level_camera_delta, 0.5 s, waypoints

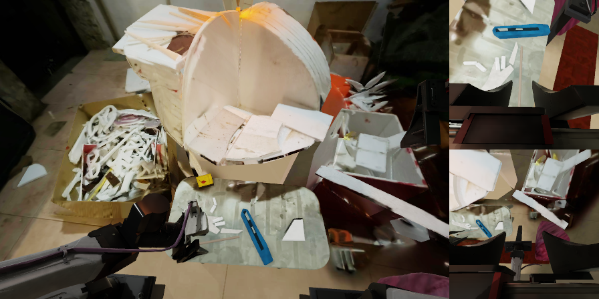R 371 308 219, 5 87 48, 100 -2 -6, 87. L -75 601 98, 84 54 6, 17 -16 -97, 46. Camera 628, -2 83 56, 100 3 0

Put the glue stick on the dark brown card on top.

R500500500 L508510509501502498499
